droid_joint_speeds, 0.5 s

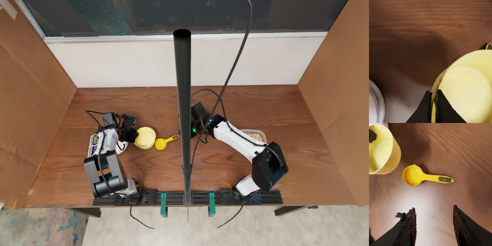R joints 37 83 65 -35 -14 2, 281 15 179, 31 52 -79, 63 -74 -24, 38. L joints 19 78 48 -37 30 27, 303 270 111, 47 -35 -81, -30 -93 23, 7. Camera -193 4 959, 56 1 -83, 0 -100 -1

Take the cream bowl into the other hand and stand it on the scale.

[-0.08, -0.19, -0.10, -0.10, -0.05, -0.07, 0.59, 0.37, 0.23, 0.20, -0.07, 0.06, 0.19, 1.00]
